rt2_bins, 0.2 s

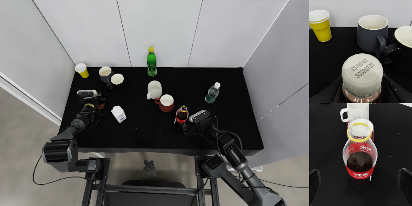R 190 -195 210, 67 41 -62, 51 -86 -2, 96. L 393 327 120, 88 5 -47, 4 -100 -2, 40. Camera -120 -35 977, 47 2 -88, -1 -100 -2

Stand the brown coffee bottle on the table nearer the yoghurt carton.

0 140 134 116 128 128 128 6 128 128 130 128 128 128 79
